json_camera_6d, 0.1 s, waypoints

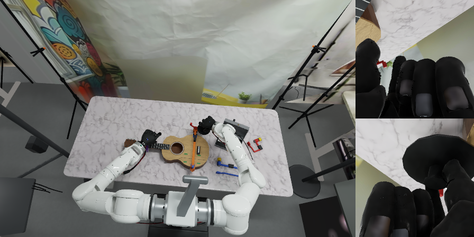R 187 71 1433, -44 55 71, 30 84 -45, 21, tips 21 -138 207, 32 -152 190, 12 -122 113, 25 -126 115, 25 -115 98. L -151 137 1368, 43 28 86, 31 -94 15, 34, tips -18 146 191, -6 179 196, -9 130 109, -4 126 98, 9 126 85. Camera 1416, 0 -50 -87
{"right": {"position": [0.187, 0.071, 1.433], "rotation": [0.844, -0.017, 0.536, 0.305, 0.838, -0.453], "gripper": 0.021, "thumb": [0.021, -0.138, 0.207], "index": [0.032, -0.152, 0.190], "middle": [0.012, -0.122, 0.113], "ring": [0.025, -0.126, 0.115], "little": [0.025, -0.115, 0.098]}, "left": {"position": [-0.151, 0.137, 1.368], "rotation": [-0.850, -0.201, 0.487, 0.311, -0.938, 0.155], "gripper": 0.034, "thumb": [-0.018, 0.146, 0.191], "index": [-0.006, 0.179, 0.196], "middle": [-0.009, 0.130, 0.109], "ring": [-0.004, 0.126, 0.098], "little": [0.009, 0.126, 0.085]}}

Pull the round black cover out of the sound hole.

{"right": {"position": [0.226, 0.088, 1.508], "rotation": [0.876, 0.076, 0.476, 0.180, 0.865, -0.468], "gripper": 0.000, "thumb": [0.021, -0.137, 0.207], "index": [0.031, -0.152, 0.190], "middle": [0.012, -0.122, 0.113], "ring": [0.025, -0.126, 0.115], "little": [0.025, -0.115, 0.098]}, "left": {"position": [-0.151, 0.136, 1.367], "rotation": [-0.850, -0.200, 0.488, 0.310, -0.938, 0.155], "gripper": 0.036, "thumb": [-0.018, 0.146, 0.191], "index": [-0.006, 0.179, 0.196], "middle": [-0.009, 0.130, 0.109], "ring": [-0.004, 0.126, 0.098], "little": [0.009, 0.126, 0.085]}}
